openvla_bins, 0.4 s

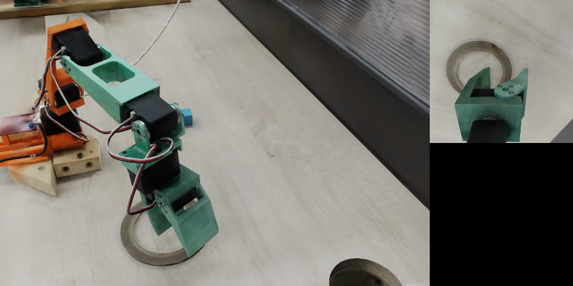R -35 90 419, 6 81 58, 71 37 -59, 43. Camera 367, 0 -77 -63

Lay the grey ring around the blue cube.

129 133 131 125 131 126 129
